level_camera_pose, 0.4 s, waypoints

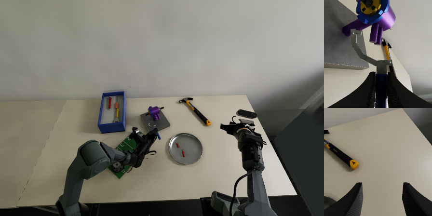R 349 630 414, 25 65 72, 94 1 -33, 47. L -44 782 488, 40 25 88, 50 -86 1, 12. Camera 895, 0 77 64, 100 0 0
R587658353525565572594501467047 L489695372540525588550414501012

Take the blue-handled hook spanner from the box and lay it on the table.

L490700364544540581576436491000
